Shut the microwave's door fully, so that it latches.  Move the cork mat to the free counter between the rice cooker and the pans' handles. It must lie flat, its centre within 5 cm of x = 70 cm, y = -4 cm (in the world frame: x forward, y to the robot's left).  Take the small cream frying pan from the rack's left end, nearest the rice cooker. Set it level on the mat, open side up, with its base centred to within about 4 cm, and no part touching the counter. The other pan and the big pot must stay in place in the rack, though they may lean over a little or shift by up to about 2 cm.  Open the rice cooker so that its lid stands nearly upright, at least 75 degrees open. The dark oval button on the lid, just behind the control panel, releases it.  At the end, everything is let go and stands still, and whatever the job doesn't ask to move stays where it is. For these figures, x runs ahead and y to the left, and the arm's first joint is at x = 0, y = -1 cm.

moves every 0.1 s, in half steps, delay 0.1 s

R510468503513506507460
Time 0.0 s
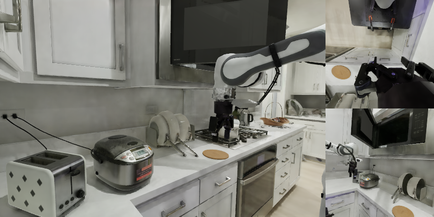C505 R561550412498600499423498436087e639475319

R521434506528512516460
R531404509540516522460
R543386508549520526460
R551386503553520525460
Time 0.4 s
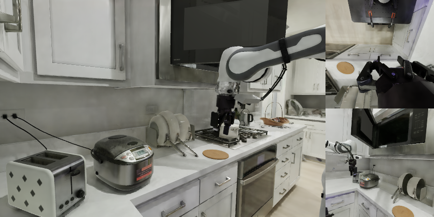C505 R562542414492599509421499439061e642478313

R552390501553522525460
R551396503553522525460
R549400506553522525461
R549400509553522525470
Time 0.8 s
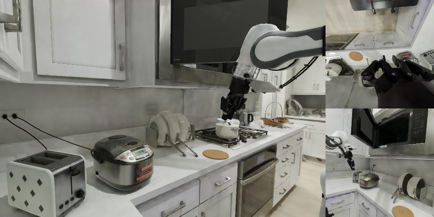C505 R567523415481592534415502447026e651490298

R547400512553522525479
R547396512550522523488
R547394514550524523500
R546390516550524521500
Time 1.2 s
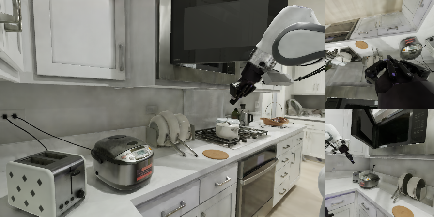C505 R573506417473578557410502456000e654501287

R546388518550522521500
R544384522550522519500
R545380526550522519500
R543372532552522517500
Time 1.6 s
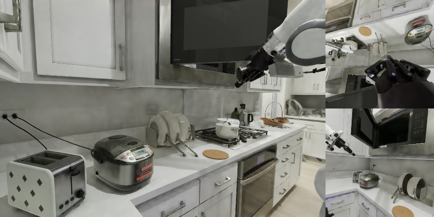C505 R578488420471557577406501465000e651509280

R542366536552522515500
R540360540551522513500
R540354544549522513500
R535372549541520510500
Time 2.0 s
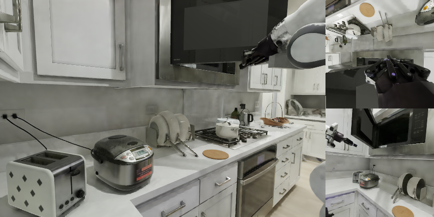C505 R584467424475532591404500473000e645510276

R529392554533516507500
R524430560520512504500
R518458563512508503500
R522476566506506501500
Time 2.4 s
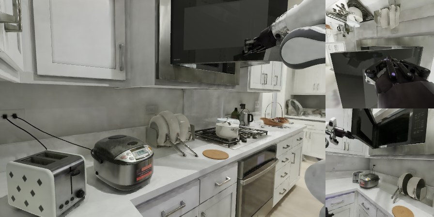C505 R588453430480516597402500480000e638506276

R528482568
R539484575
R548484584
R553486594
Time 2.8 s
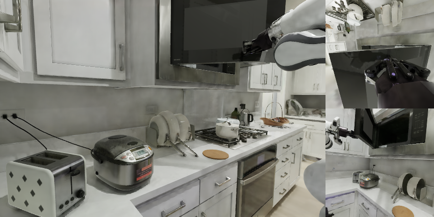C505 R592453438481514597402498481000e636499280

R553488599
R544488586
R540486587
R538484587501498494500
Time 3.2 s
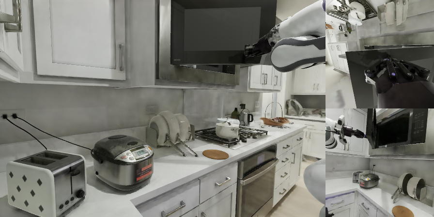C505 R600453450482514597402497482000e636492288

R534484585502496496500
R531484594504496496500
R529486600504496496500
R525486598504498496500
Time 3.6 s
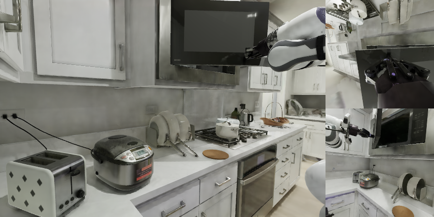C505 R606453462482515597402497482000e638485296

R520486603503498494500
R516484605503498494500
R514484603504498496500
R510484606
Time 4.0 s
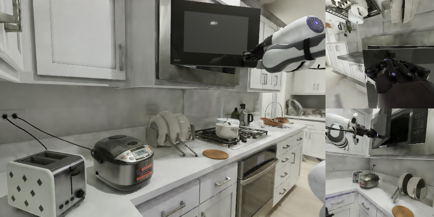C505 R609453475481515597402498482000e640479308

R508484608
R503484602
R500482604
R496482607
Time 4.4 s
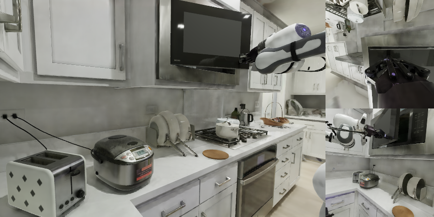C505 R611453488481515597402498481000e640475321

R495482593
R491482597
R489482599504502496500
R490482587506502495500
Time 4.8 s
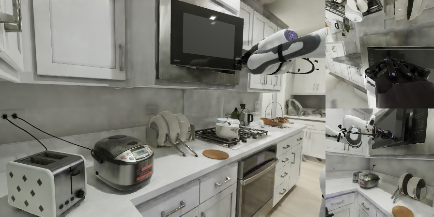C505 R610453501481516597402498481000e638472333

R483480574506502495500
R478482562506500495500
R479482550
R480482542
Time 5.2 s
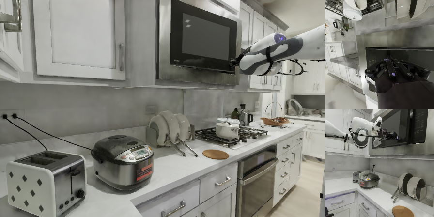C505 R607453511481516597402499481000e635470343

R485482534
R487484529
R488484527
R486486525
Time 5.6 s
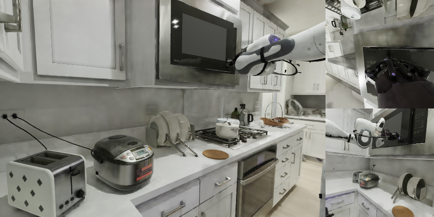C505 R605453515481515597402499481000e633470347

R486486525
R484486528
R483486530
R479486534
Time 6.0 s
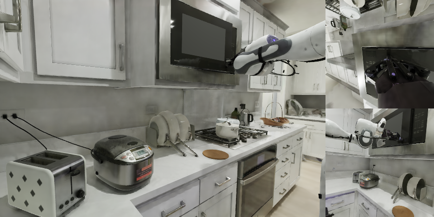C505 R604453517481515597402498481000e632470349

R475488536
R471488539
R470488541504502496500
R468488543504502496500
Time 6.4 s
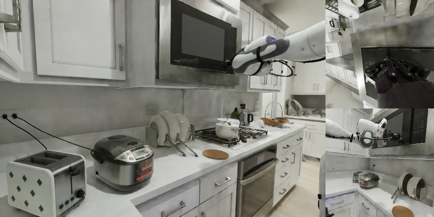C505 R603453519480515597402498480000e631470351

R471488539504504496500
R473488537504504496500
R475488534504502496500
R477488528
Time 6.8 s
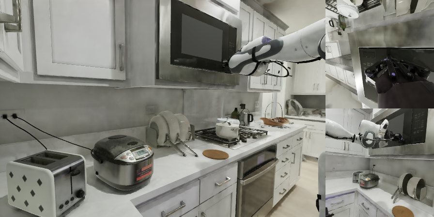C505 R601452522480515597402498481000e629470353

R478488526504502496500
R500500500500500500500
hold
R503500492
